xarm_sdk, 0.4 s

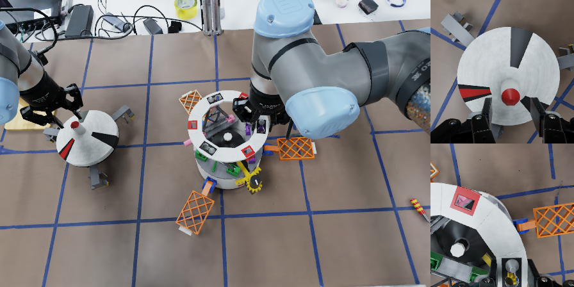R 475 -104 233, -1 -1 -100, -14 -99 1, 34. L 552 390 183, 0 1 -100, 51 -86 -1, 46. Camera 171 -8 803, 42 2 -91, -4 -100 -4
right.set_servo_cartesian([475.5, -103.7, 232.9, 179.6, 0.3, -8.0])
right.set_gripper_position(330)
left.set_servo_cartesian([551.9, 390.0, 183.0, -179.7, -0.1, 30.9])
left.set_gripper_position(444)

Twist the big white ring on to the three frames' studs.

right.set_servo_cartesian([473.4, -103.4, 234.1, 179.5, 0.6, -8.0])
right.set_gripper_position(446)
left.set_servo_cartesian([552.1, 390.0, 183.1, -179.7, -0.1, 30.9])
